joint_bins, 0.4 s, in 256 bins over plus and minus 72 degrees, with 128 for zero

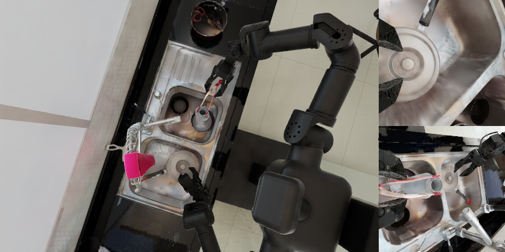R joints -27 -101 55 -110 -49 -6 49, 340 -332 400, 16 66 -73, 97 -25 -1, 32. L joints -12 42 -49 -116 57 51 29, 341 80 159, 43 -31 -85, -57 -82 0, 50. Camera 374 -100 1532, 2 -5 -100, -95 -30 0

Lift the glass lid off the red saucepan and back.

133 134 117 148 113 141 123 0 128 128 128 128 128 128 128 134
